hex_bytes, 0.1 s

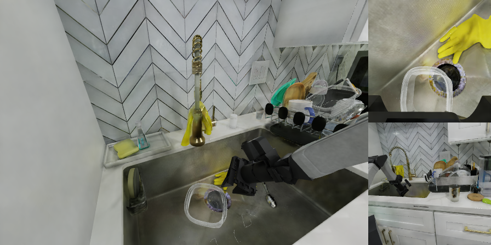R 144 450 348, -36 75 56, 84 51 -15, 47. Camera 600, -2 44 90, 100 5 0

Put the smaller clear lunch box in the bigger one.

8B18636FC78686E8535F2
